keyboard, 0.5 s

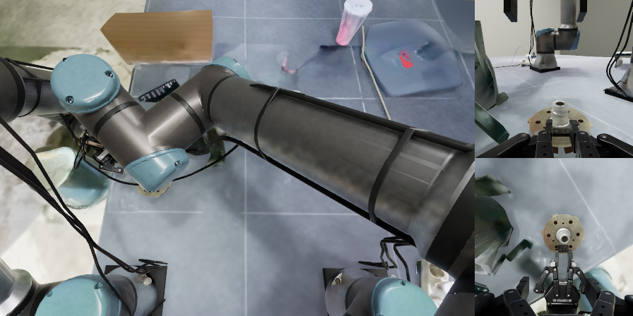R -254 562 261, -20 97 15, -60 0 -80, 72. L -282 698 259, 78 26 -58, -60 0 -80, 25. Camera 748, -1 92 39, 100 1 0

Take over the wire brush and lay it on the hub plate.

R> d12 r17 w2 z6 L> a1 r13 w1 i4 j6 z30
